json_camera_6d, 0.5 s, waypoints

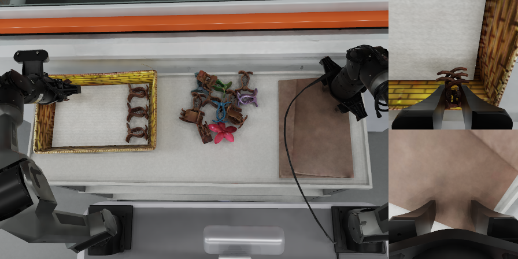R 346 -80 928, 7 22 97, -46 -86 22, 51. L -342 -98 946, 8 -10 99, -100 3 8, 19. Camera 846, -9 -25 -96
{"right": {"position": [0.346, -0.080, 0.928], "rotation": [-0.887, 0.460, -0.036, -0.455, -0.862, 0.224], "gripper": 0.051}, "left": {"position": [-0.342, -0.098, 0.946], "rotation": [0.036, 0.994, 0.100, -0.996, 0.028, 0.085], "gripper": 0.019}}

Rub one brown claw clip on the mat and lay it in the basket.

{"right": {"position": [0.349, -0.070, 0.926], "rotation": [-0.879, 0.473, -0.052, -0.469, -0.842, 0.265], "gripper": 0.050}, "left": {"position": [-0.339, -0.090, 0.979], "rotation": [0.022, 0.996, 0.091, -0.997, 0.016, 0.071], "gripper": 0.000}}
